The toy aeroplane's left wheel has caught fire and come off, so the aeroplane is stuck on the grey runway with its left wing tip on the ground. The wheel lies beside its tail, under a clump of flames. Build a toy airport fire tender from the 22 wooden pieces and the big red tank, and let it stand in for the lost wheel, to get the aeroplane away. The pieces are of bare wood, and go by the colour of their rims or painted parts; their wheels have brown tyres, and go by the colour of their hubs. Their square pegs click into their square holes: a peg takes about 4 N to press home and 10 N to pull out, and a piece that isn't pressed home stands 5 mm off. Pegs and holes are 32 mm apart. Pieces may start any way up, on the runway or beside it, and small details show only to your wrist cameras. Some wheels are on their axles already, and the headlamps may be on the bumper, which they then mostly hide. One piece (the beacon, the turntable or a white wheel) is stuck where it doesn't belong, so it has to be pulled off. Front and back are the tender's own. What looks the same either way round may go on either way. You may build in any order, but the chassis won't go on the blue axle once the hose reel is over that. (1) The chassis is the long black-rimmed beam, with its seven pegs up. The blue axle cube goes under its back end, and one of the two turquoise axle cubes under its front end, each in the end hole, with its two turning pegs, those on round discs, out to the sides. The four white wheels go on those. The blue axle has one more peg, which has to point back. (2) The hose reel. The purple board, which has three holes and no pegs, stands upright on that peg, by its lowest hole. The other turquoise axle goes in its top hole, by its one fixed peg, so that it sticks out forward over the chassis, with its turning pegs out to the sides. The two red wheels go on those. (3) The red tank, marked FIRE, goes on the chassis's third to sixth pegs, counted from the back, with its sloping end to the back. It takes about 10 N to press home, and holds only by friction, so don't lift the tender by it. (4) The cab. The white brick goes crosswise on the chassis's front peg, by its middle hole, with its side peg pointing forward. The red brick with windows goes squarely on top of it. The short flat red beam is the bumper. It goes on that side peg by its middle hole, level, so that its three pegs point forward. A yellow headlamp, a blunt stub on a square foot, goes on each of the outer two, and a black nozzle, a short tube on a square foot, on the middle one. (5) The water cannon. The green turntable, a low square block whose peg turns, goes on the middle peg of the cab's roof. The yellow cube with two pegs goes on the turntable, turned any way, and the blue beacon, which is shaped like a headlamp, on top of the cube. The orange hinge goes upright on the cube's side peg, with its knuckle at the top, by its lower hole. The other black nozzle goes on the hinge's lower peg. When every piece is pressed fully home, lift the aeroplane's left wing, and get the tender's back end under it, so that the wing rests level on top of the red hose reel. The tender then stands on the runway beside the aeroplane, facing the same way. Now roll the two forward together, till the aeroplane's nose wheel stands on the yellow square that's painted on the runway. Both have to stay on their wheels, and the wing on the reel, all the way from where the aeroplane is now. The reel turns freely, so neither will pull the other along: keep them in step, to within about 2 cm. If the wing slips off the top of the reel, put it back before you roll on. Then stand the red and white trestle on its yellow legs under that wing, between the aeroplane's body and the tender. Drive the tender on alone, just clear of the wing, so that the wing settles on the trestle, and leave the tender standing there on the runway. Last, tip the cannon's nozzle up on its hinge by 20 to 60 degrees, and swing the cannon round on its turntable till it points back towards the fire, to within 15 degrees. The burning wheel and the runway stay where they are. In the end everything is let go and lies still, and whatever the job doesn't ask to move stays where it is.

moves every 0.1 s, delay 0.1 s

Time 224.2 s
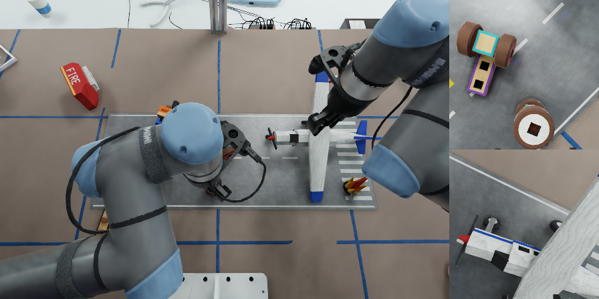C569 R564631316501600498590500543048 L491644283500600500570500428069

R501500502
R501500502
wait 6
L502509504
L506519507500501500500
L507528508
